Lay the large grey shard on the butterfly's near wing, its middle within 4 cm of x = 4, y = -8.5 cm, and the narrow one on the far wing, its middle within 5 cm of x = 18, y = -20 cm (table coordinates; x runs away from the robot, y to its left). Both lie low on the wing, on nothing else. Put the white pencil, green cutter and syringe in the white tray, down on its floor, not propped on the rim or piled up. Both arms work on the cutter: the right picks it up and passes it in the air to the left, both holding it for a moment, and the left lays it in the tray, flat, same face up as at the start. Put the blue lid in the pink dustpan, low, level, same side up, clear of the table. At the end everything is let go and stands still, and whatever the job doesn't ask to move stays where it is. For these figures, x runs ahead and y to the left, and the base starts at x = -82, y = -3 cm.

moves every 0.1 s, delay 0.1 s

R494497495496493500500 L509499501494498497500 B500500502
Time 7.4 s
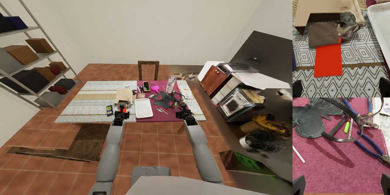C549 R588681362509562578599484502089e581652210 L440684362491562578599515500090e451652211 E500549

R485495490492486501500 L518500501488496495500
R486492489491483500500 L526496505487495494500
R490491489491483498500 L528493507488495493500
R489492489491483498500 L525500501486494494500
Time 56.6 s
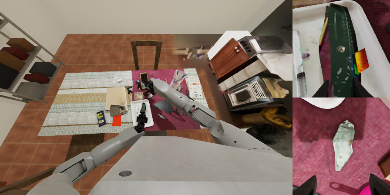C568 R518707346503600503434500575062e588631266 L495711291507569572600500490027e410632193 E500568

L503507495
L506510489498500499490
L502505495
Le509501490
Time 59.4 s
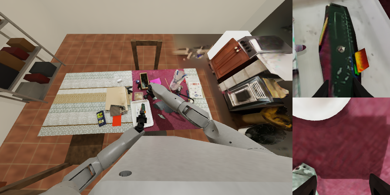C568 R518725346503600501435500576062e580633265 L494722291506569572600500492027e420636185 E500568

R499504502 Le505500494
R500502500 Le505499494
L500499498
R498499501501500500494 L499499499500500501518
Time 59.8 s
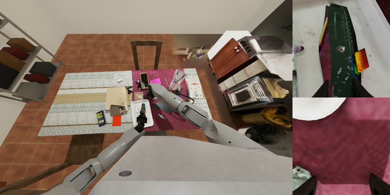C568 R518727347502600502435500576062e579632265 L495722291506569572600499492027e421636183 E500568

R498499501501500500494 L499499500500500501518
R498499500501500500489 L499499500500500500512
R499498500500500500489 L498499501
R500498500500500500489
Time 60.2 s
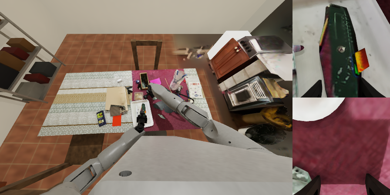C568 R518727347503600502435500576050e579632265 L495722291506569572600499492044e421636183 E500568

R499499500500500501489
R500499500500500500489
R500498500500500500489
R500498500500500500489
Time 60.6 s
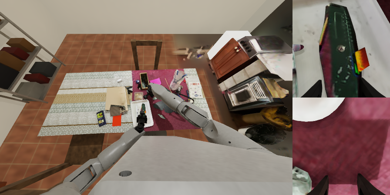C568 R518727347502600502435500576032e579632265 L495722291506569572600499492044e421636183 E500568

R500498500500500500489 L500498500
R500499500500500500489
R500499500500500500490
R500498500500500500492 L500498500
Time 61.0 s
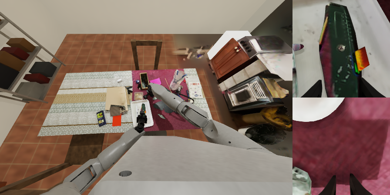C568 R518727347502600503435500576014e578632265 L494722291506569572600499492044e421636183 E500568

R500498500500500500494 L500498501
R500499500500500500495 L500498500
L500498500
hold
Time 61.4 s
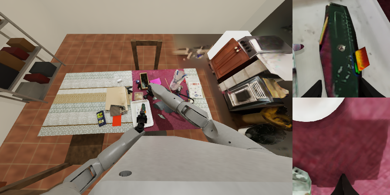C568 R518727347502600503435500576000e579633265 L494722291506569572600499492044e421636183 E500568

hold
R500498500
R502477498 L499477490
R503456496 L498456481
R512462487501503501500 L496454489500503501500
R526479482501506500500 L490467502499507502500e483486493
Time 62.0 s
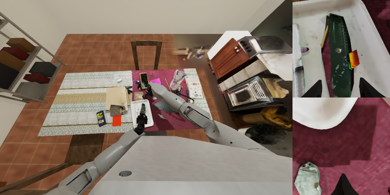C568 R515717344501600503434499575000e584633263 L495712287507569572600499491044e418633180 E500568

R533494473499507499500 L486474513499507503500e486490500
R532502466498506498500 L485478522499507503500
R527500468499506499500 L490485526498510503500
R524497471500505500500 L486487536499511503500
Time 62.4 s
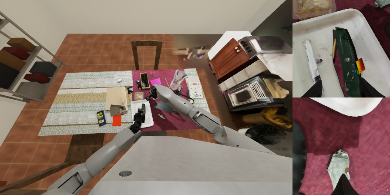C568 R526714335502600502442500581000e596635256 L491703291513571569598502480044e411630181 E500568

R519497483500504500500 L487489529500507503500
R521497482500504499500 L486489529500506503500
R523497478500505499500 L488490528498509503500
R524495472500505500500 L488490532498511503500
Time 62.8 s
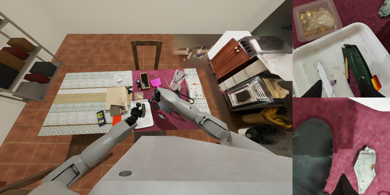C568 R532712327502600503447499585000e605636249 L487700302518573566595505468044e405628191 E500568

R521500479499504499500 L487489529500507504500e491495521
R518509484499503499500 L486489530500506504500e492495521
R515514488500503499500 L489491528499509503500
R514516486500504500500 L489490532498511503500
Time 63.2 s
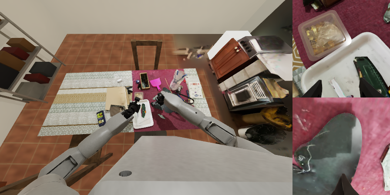C568 R539714319503600502451499587000e612636242 L483697313523575561590508457044e401626200 E500568

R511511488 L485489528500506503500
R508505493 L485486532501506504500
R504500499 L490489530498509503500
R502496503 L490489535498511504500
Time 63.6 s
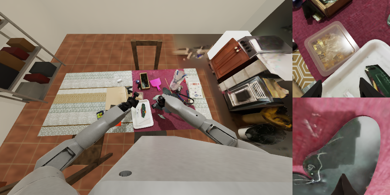C568 R541719315503600501453500588000e613637238 L480694323528578556584509446044e397623211 E500568

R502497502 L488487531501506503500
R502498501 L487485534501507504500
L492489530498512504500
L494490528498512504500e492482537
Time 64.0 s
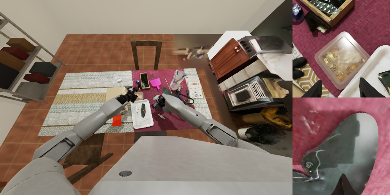C568 R541718315503600502454500589000e613637238 L477691333533580550575510435044e394620222 E500568

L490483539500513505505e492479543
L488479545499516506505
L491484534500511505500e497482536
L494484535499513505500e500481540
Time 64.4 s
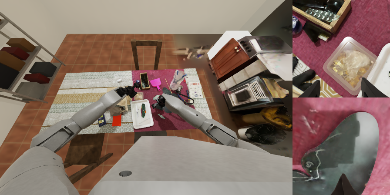C568 R542718315503600502454500589000e613637238 L476688342536583542562512423048e392614236 E500568

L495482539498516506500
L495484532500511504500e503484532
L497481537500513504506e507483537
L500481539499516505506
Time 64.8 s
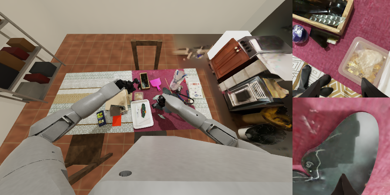C568 R542718315503600502454500589000e613637238 L473685352537587532547512413049e393609248 E500568

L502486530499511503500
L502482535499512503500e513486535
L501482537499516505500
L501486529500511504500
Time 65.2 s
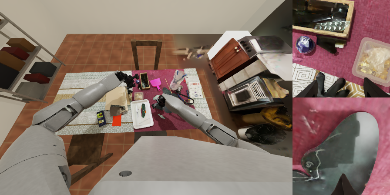C568 R542718315503600502454500589000e613637238 L473682361537590521530510405053e396604261 E500568

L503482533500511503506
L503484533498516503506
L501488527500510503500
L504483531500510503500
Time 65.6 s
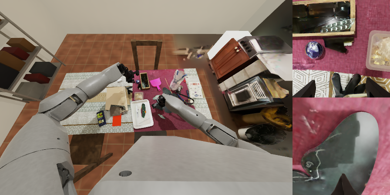C568 R542718315503600502454500589000e613637238 L472679371535593512511509401058e403599273 E500568

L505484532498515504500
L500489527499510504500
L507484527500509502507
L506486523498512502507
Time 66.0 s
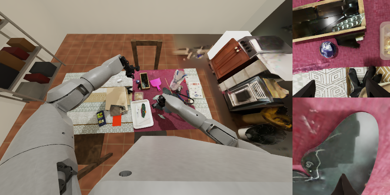C568 R542718315503600502454500589000e613637238 L472676381532595506497507400059e410596282 E500568

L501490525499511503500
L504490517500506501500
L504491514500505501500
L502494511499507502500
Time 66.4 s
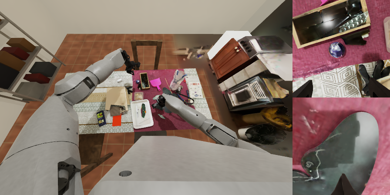C568 R542718315503600502454500589000e613637238 L473672389530595499484504401065e420592291 E500568

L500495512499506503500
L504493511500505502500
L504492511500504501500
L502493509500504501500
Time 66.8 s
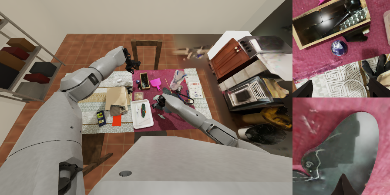C568 R542718315503600502454500589000e613637238 L473671392527596495476502403065e425590295 E500568

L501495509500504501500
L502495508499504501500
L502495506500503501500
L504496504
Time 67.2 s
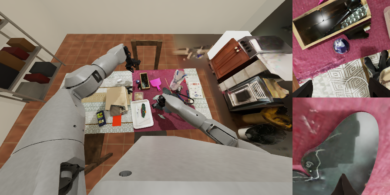C568 R542718315503600502454500589000e613637238 L472670395526596493472501404065e430589297 E500568

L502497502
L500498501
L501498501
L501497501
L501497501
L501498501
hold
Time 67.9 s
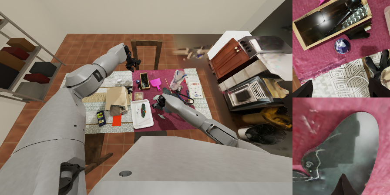C568 R542718315503600502454500589000e613637238 L473670395525596493471501404065e431589298 E500568

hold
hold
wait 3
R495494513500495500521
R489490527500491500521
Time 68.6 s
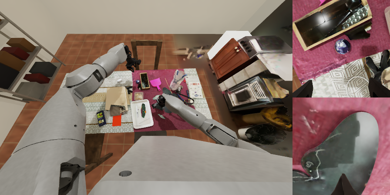C568 R542718316503600502452500588003e613637239 L473670395525596493470501404065e431589298 E500568

R489487532501492500515 L499498500
R484484535502492500523
R485487530500490500521
R487490526500491500512
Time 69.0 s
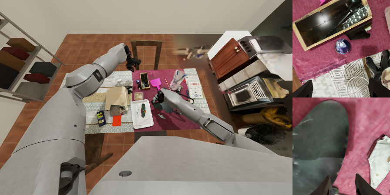C568 R538714327503600503442499582034e609635248 L473670395525596493470501404065e431589298 E500568

R492492517500496500500
R494493514500496500522
R494495512500495500522
R493496511500496500512
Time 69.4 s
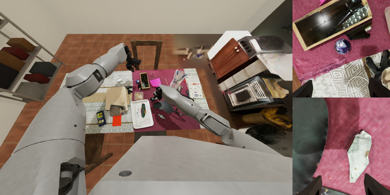C568 R535712334503600503436500577055e605634254 L473670395525596493470501404065e431589298 E500568

R493494511500497500500
R494494510500497500500
R495496508
R495497507500497500500
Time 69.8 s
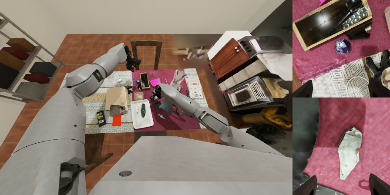C568 R534711338503600503433499574061e603633257 L473670395525596493470501404065e431589298 E500568

R495497506500497500500
R495496506500497500500
R496496505
R497497502
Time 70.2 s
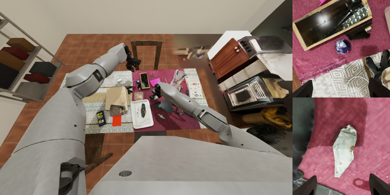C568 R533710341503600503430500572061e602632259 L473670395525596493470501404065e431589298 E500568

R498498500
R498499499
R498499499
R498499499
R498499499
hold
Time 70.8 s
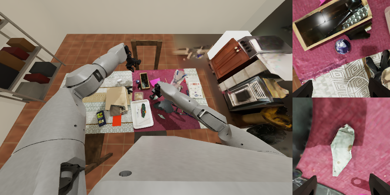C568 R532710341503600503430500571061e601632260 L473670395525596493470501404065e431589298 E500568

hold
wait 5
R501513501500504500500
R501528502500507500500
R500529500500505500500
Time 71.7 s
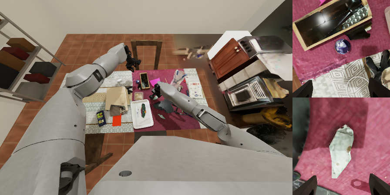C568 R532713342503600503432499573061e600632260 L473670395525596493470501404065e431589298 E500568

R499523497
R500518498
R500516500
R500511501
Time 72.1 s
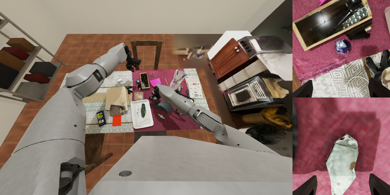C568 R532723341502600503434500575061e596634259 L473670395525596493470501404065e431589298 E500568

R500507500
R500504501
R500504501
R500502500
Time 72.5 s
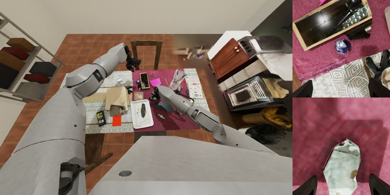C568 R533726341502600503434500575061e594634259 L473670395525596493470501404065e431589298 E500568

hold
R500499500500500500494
R500499501500500499494
R500499501500500500489
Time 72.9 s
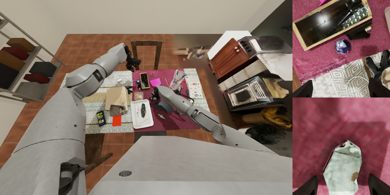C568 R533727341503600502434500575057e593634259 L473670395525596493470501404065e431589298 E500568

R499499501501500500489
R500499501501500500489
R500498500500500500489
R500498500500500500489
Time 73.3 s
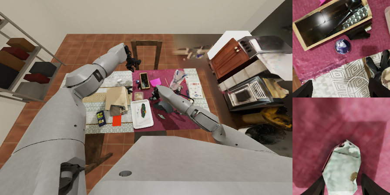C568 R532727342503600503434500575040e593634259 L473670395525596493470501404065e431589298 E500568

R501498500500500500489
R501498500500500500489
R501498500500500500494
R501498499500500500494
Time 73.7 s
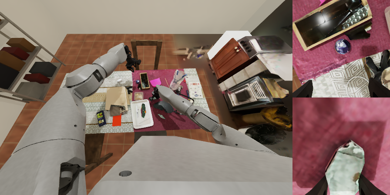C568 R532727342503600503434500575036e593634259 L473670395525596493470501404065e431589298 E500568

R501480497500500500494
R502461495499500500505
R506465484500505500500
R513479476501509500500
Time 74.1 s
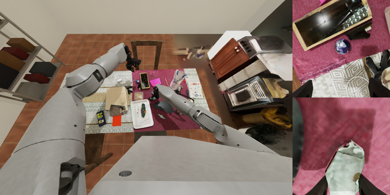C568 R531718339502600502435500576036e597634257 L473670395525596493470501404065e431589298 E500568

R514493469500508499500
R514502462498507499500
R511499466499507500500
R508496473500507500500
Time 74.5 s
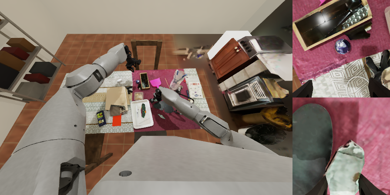C568 R535715329503600502444500583036e605635250 L473670395525596493470501404065e431589298 E500568

R508496480500506499500
R507501486500504500500
R505504489
R505505491500502500500
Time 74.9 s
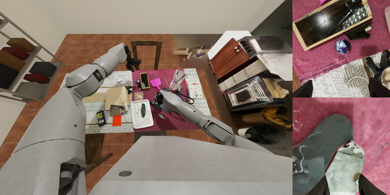C568 R537714321503600502450500586036e609636244 L473670395525596493470501404065e431589298 E500568

R504505491499503499500
R503503493
R502503494500502500500
R503503494
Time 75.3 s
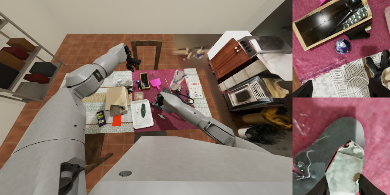C568 R538717318503600501452501588036e610637242 L473670395525596493470501404065e431589298 E500568

R503503494
R503501496
R502499499
R502498501
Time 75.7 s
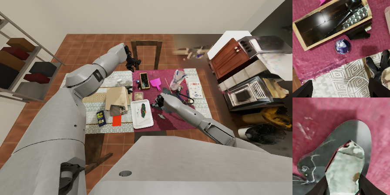C568 R539718316503600501453501588036e611637240 L473670395525596493470501404065e431589298 E500568

R502498501
R501498501
R501498501
hold
R500498500
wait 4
R501506500500501500500
R501513499
R500515498
R499514496
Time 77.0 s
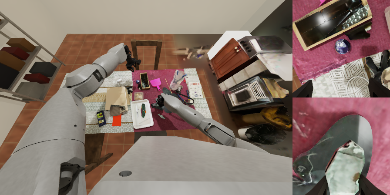C568 R541721317504600502454500589036e611638240 L473670395525596493470501404065e431589298 E500568

R495509497
R495506499
R496503499
R496500499
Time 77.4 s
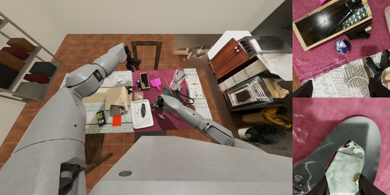C568 R540725317504600502455500589036e609638239 L473670395525596493470501404065e431589298 E500568

R497499499500500500517
R497499499500500500517
R497499499500499500512
R497499498
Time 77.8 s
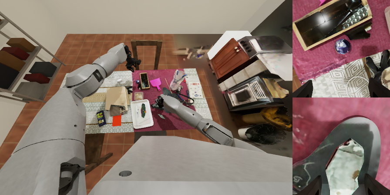C568 R540725317504600502455500589051e609638239 L473670395525596493470501404065e431589298 E500568

R498499499
R499498500
hold
R500478497
R500457494500501501500
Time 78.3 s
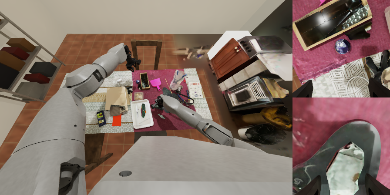C568 R540724316504600502454500589051e609638239 L473670395525596493470501404065e431589298 E500568

R498462491501508503500
R504480491501516503500
R504494482500518502500
R500498472498517503500
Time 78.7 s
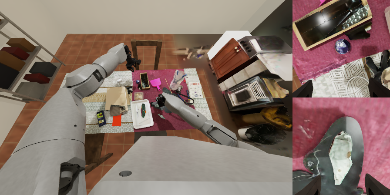C568 R539712315501600504468496595051e613638235 L473670395525596493470501404065e431589298 E500568

R498497472499517504500
R499495477499517504500
R500495478500517503500
R500496477500518503500e490508461
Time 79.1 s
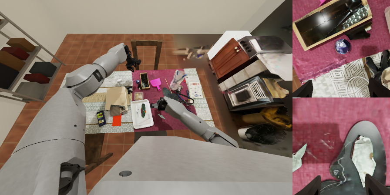C568 R538711306497600503493497600051e613640225 L473670395525596493470501404065e431589298 E500568

R499496476499517504500e484509455
R496497473499518505500
R493497470498518505500
R498497473499517505500e476505452
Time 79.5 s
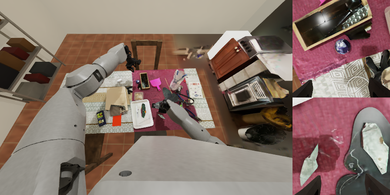C568 R540709299494600505519496598051e609643210 L473670395525596493470501404065e431589298 E500568

R506496479500518504500e470504448
R507496479500519504500e464503444
R504498473499518505500e462500446
R503499475498515505500e464498452
